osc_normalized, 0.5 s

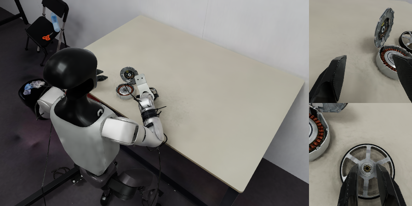R 383 -8 42, 74 40 -54, 61 -74 28, 25. L 347 223 92, 80 -54 -26, -52 -84 16, 61. Camera -327 -442 877, 59 33 -74, 48 -88 -1

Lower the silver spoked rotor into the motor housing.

[-0.001, 0.000, -0.001, 0.017, 0.006, 0.003, 0.59, 0.000, 0.000, 0.000, 0.000, 0.000, 0.000, -0.46]
